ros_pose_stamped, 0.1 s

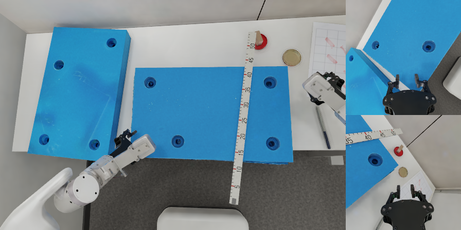R 695 -336 178, 75 16 -65, 60 -58 55, 29. L 523 189 179, 51 -29 -81, -78 -55 -30, 43. Camera 460 4 894, 19 11 -98, 0 -99 -11
right_pose: {position: {x: 0.6947, y: -0.3359, z: 0.1781}, orientation: {x: 0.791, y: 0.444, z: 0.402, w: 0.125}}
right_gripper: {position: 0.0287}
left_pose: {position: {x: 0.5230, y: 0.1892, z: 0.1789}, orientation: {x: -0.824, y: 0.476, z: -0.306, w: 0.003}}
left_gripper: {position: 0.0427}

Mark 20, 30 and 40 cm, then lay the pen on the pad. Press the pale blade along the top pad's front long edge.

right_pose: {position: {x: 0.6786, y: -0.3525, z: 0.1722}, orientation: {x: 0.807, y: 0.415, z: 0.404, w: 0.115}}
right_gripper: {position: 0.0280}
left_pose: {position: {x: 0.5130, y: 0.1602, z: 0.1767}, orientation: {x: -0.834, y: 0.453, z: -0.314, w: -0.006}}
left_gripper: {position: 0.0418}
